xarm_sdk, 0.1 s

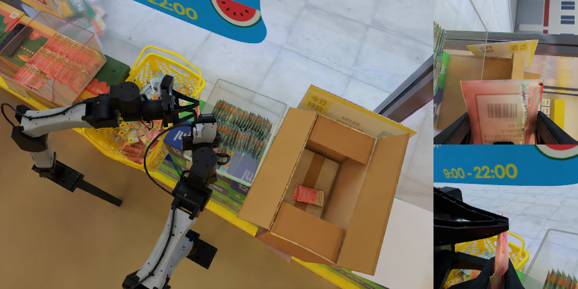R 318 -209 512, 81 59 -5, 58 -80 -15, 7. L 337 -186 511, 58 -80 -16, 12 -12 99, 48. Camera 25 -426 1208, 32 17 -93, 46 -89 -1
right.set_servo_cartesian([317.9, -208.6, 512.2, -109.0, -81.0, -35.2])
right.set_gripper_position(57)
left.set_servo_cartesian([337.1, -186.0, 511.0, 99.4, 1.5, 35.9])
left.set_gripper_position(419)

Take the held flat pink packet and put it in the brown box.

right.set_servo_cartesian([318.9, -209.8, 512.2, -109.8, -81.2, -34.8])
right.set_gripper_position(4)
left.set_servo_cartesian([337.2, -185.9, 511.3, 99.4, 1.6, 35.9])
left.set_gripper_position(377)
